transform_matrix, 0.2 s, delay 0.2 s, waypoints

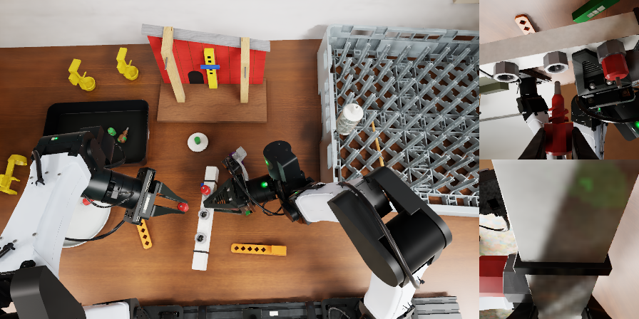R 238 84 91, -21 96 -17, -1 -18 -98, 24. L 219 139 172, -14 -80 -58, 95 -27 14, 17. Camera 70 27 792, 36 -1 -93, -4 -100 0
right matrix: 0.977 -0.008 -0.213 0.238 0.208 -0.179 0.962 0.084 -0.046 -0.984 -0.173 0.091; gripper: 0.024
left matrix: 0.272 0.952 -0.142 0.219 0.528 -0.272 -0.804 0.139 -0.804 0.144 -0.577 0.172; gripper: 0.017

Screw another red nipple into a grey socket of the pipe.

right matrix: 0.976 -0.005 -0.218 0.239 0.213 -0.178 0.961 0.084 -0.043 -0.984 -0.173 0.091; gripper: 0.012
left matrix: 0.088 0.990 -0.111 0.214 0.499 -0.140 -0.855 0.117 -0.862 0.020 -0.506 0.176; gripper: 0.003
